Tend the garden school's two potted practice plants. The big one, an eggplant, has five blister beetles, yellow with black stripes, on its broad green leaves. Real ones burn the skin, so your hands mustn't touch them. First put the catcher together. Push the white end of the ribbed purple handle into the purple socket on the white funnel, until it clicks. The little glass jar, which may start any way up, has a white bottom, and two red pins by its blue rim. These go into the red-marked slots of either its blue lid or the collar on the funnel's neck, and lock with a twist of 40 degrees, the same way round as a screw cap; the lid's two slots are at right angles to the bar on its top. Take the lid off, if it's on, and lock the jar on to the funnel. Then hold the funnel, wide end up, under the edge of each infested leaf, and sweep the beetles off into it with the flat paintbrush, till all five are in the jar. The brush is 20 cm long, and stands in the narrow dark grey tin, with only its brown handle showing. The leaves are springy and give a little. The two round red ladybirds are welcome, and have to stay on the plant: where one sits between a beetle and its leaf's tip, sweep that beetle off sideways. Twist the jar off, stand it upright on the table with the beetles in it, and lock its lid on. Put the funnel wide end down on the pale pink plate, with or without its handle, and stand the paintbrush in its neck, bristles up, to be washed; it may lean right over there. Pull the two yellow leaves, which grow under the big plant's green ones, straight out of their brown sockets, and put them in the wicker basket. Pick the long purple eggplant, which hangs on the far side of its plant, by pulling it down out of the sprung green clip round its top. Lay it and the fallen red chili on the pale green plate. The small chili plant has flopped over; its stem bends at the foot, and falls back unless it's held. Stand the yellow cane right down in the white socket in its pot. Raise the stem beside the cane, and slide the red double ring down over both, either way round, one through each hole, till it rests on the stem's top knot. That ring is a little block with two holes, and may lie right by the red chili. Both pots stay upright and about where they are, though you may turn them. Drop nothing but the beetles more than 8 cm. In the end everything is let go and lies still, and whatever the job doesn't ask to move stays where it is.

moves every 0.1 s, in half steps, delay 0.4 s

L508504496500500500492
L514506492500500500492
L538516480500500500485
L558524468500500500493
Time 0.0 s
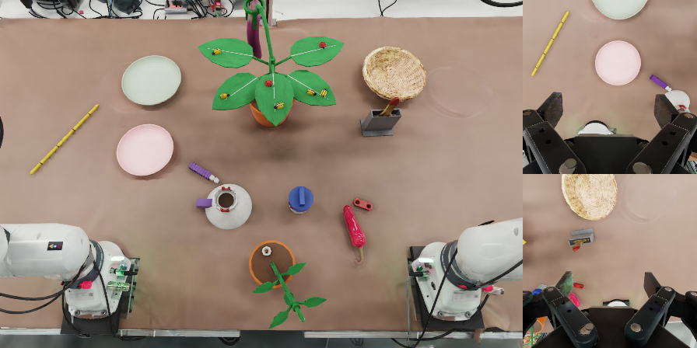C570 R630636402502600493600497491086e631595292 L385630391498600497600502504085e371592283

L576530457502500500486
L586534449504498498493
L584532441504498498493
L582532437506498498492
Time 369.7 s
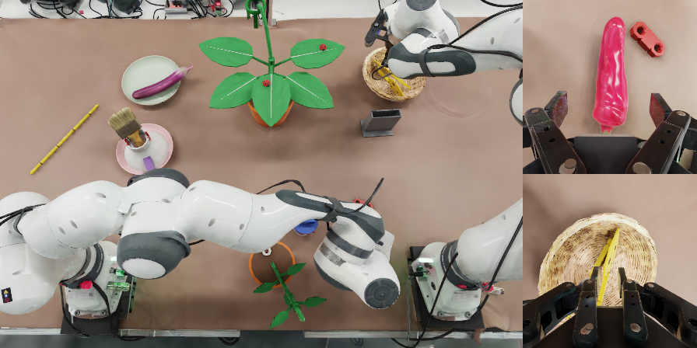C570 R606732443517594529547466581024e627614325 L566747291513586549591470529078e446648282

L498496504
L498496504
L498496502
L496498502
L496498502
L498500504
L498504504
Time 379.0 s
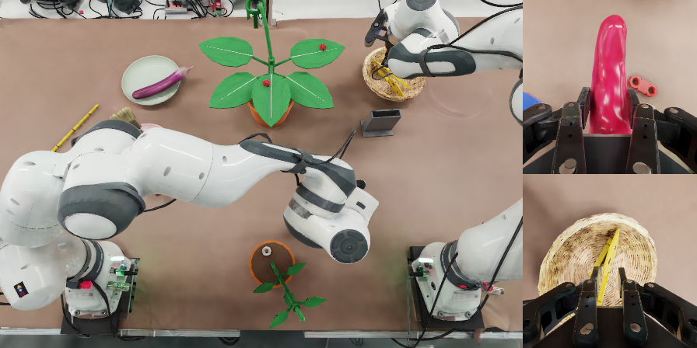C570 R606732443517594529547466582024e627614325 L551728311520586547597474505036e429624296

L394466533502518510490
L394476537504518508490
L394484537504518508490
L386490541502520508490
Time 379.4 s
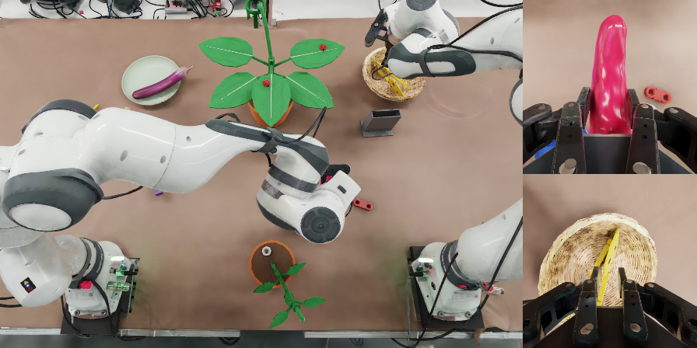C570 R606732443517594529547466582024e627614325 L541720317522586545597478495036e418613297

L378496551502518508490
L374498557502516508490
L372502557502516506490
L394500543502512506490
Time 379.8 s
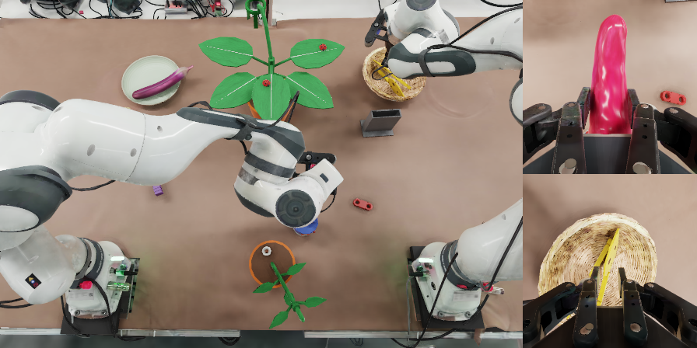C570 R606732443517594529547466582024e627614325 L529716323524586544597482484036e407606296

L394502543502512504490
L394502545504512504490
L388504551504514504490
L400500543504510504490
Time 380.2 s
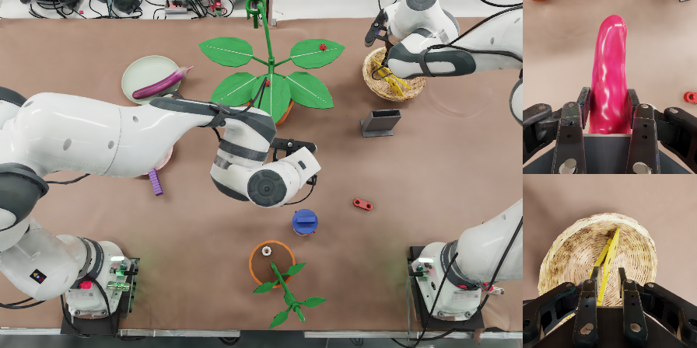C570 R606732443517594529547466582024e627614325 L517717331525587542596484476036e400601295

L396500547504510504490
L394498547504512504490
L388500551504514504490
L400496543504510504490
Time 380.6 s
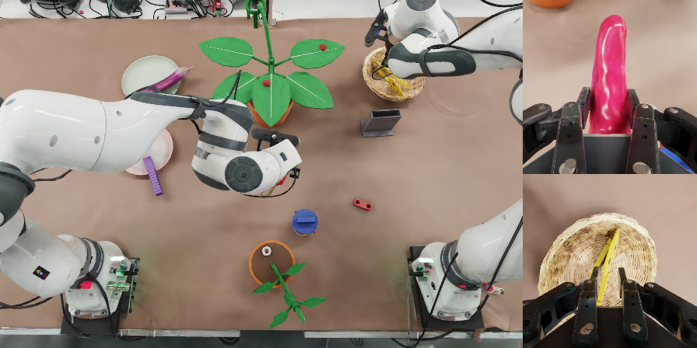C570 R606732443517594529547466582024e627614325 L507720338526587541594486470036e395599293

L398498545504510502490
L396498545504510502490
L390498549504512502490
L402496541504510502490
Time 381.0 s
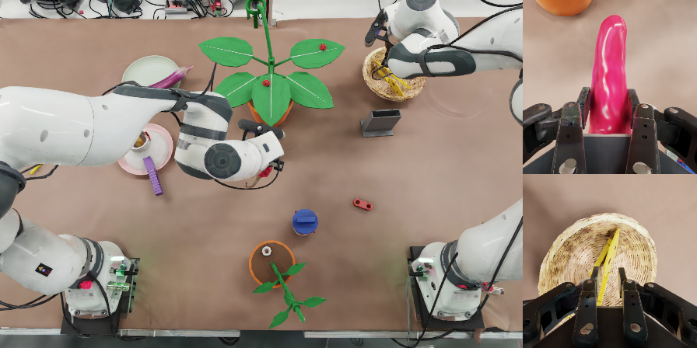C570 R606732443517594529547466582024e627614325 L498722345527588540592489464036e391597292

L400496543504510502490
L398496541504510502490
L392498545504512502490
L406494537504510502490
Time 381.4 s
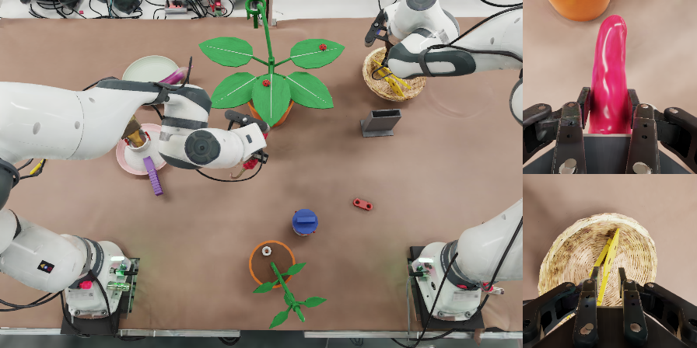C570 R606732443517594529547466582024e627614325 L488724352527588539590490458036e388597292

L402494539504510502490
L402494539504510502490
L394496543506512502490
L406494535506508500490
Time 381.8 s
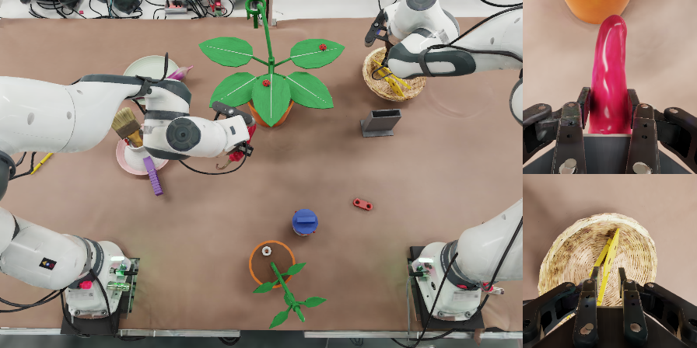C570 R606732443517594529547466582024e627614325 L479726358528588538588492453036e386596293

L406494539506508500490
L406494543504508500490
L402496549504510502490
L414496537504508502490
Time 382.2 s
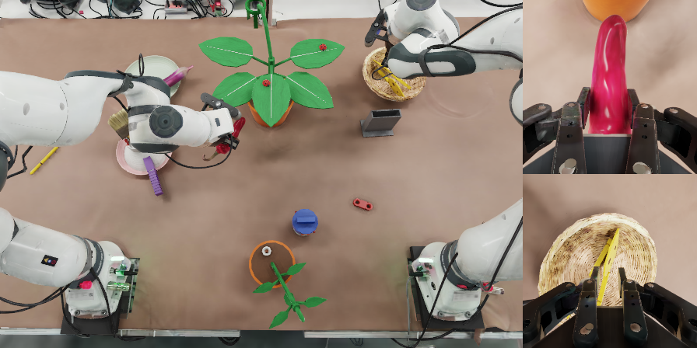C570 R606732443517594529547466582024e627614325 L468729366529589536584494446036e383596295

L414498539504508502490
L416500543506510502490
L410502555506512502490
L420504547504508500490
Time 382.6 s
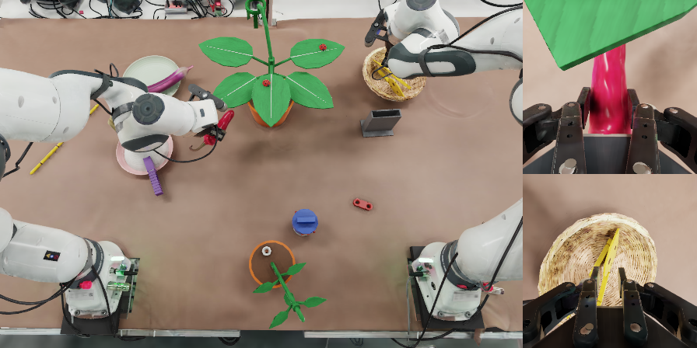C570 R606732443517594529547466582024e627614325 L458730373530589535581496442036e381596296

L420512553502508500490
L424518555500508500490
L424520563500512500490
L442518550500510500490
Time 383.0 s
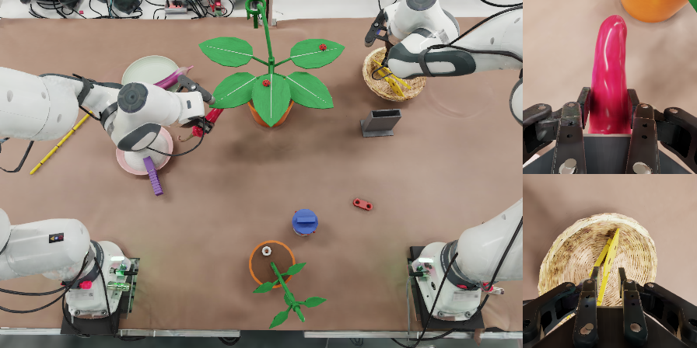C570 R606732443517594529547466582024e627614325 L449729380530589535578499437036e377596297

L440520554500512500490
L438522556500512502490
L430522565500514502490
L438520552500512502490
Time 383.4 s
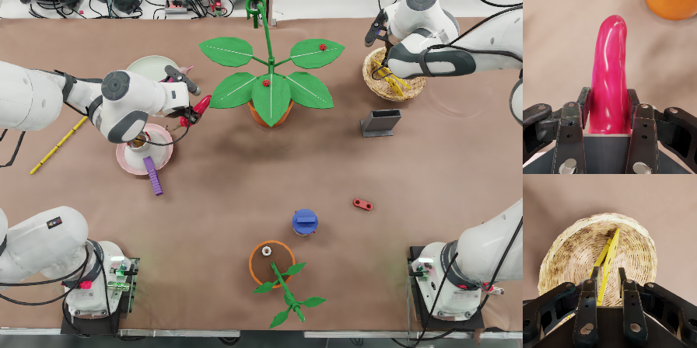C570 R606732443517594529547466582024e627614325 L439729389530589535575500434036e370597302

L436522556500512502490e444528540
L436524556500514502490
L430526561500516504490
L440524548500512502490
